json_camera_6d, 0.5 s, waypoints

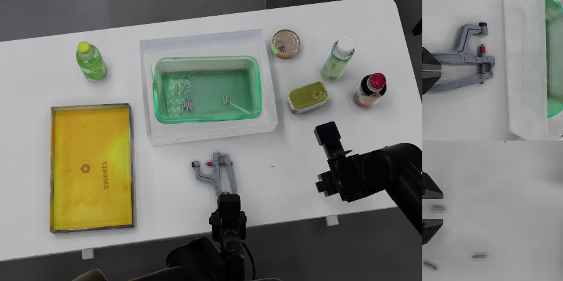R 291 109 1344, -4 18 98, 94 -32 10, 26. L 37 148 1356, -4 -56 83, 100 -5 2, 2. Camera 1368, 0 -27 -96
{"right": {"position": [0.291, 0.109, 1.344], "rotation": [-0.329, -0.932, 0.152, 0.944, -0.317, 0.095], "gripper": 0.026}, "left": {"position": [0.037, 0.148, 1.356], "rotation": [-0.029, -0.828, -0.560, 0.999, -0.046, 0.016], "gripper": 0.002}}

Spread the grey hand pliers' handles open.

{"right": {"position": [0.289, 0.107, 1.353], "rotation": [-0.329, -0.932, 0.152, 0.944, -0.317, 0.094], "gripper": 0.016}, "left": {"position": [0.038, 0.151, 1.357], "rotation": [-0.029, -0.828, -0.560, 0.999, -0.045, 0.015], "gripper": 0.055}}
